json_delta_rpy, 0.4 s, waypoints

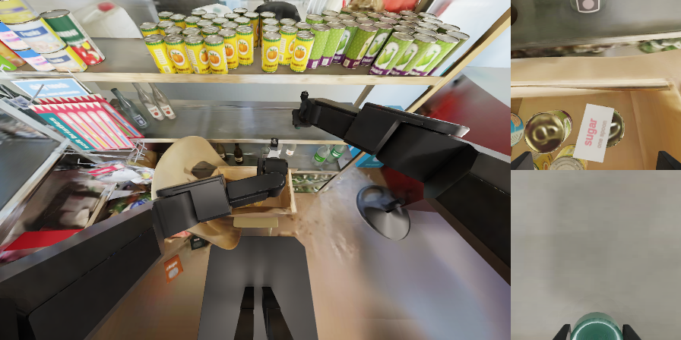R 749 -183 -245, 44 1 -90, 2 -100 0, 26. L 523 -41 -276, 50 -4 -87, -8 -100 0, 64. Base. Camera 217 25 244, 49 0 -87, 1 -100 1

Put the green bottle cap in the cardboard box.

{"right": {"position": {"x": -119.3, "y": 39.5, "z": 0.0}, "rotation": {"roll": -0.6, "pitch": -0.9, "yaw": 0.9}, "grip": 0.20}, "left": {"position": {"x": -9.6, "y": 89.2, "z": 48.6}, "rotation": {"roll": 0.1, "pitch": -2.0, "yaw": -7.5}, "grip": 0.65}}
